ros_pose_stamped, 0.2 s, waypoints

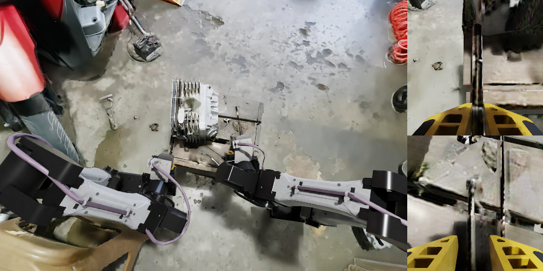R 152 -80 349, 67 20 -72, 28 -96 0, 25. L 77 141 362, 78 -4 -62, -7 -100 -2, 8. Camera -14 9 1054, 29 4 -96, 13 -99 0
right_pose: {position: {x: 0.1517, y: -0.0799, z: 0.3487}, orientation: {x: -0.917, y: -0.133, z: -0.371, w: 0.053}}
right_gripper: {position: 0.0253}
left_pose: {position: {x: 0.0769, y: 0.1408, z: 0.3616}, orientation: {x: 0.899, y: -0.034, z: 0.436, w: 0.008}}
left_gripper: {position: 0.0082}

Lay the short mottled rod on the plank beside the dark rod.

right_pose: {position: {x: 0.1535, y: -0.0733, z: 0.3489}, orientation: {x: -0.917, y: -0.133, z: -0.372, w: 0.055}}
right_gripper: {position: 0.0258}
left_pose: {position: {x: 0.0769, y: 0.1408, z: 0.3613}, orientation: {x: 0.899, y: -0.034, z: 0.436, w: 0.008}}
left_gripper: {position: 0.0000}
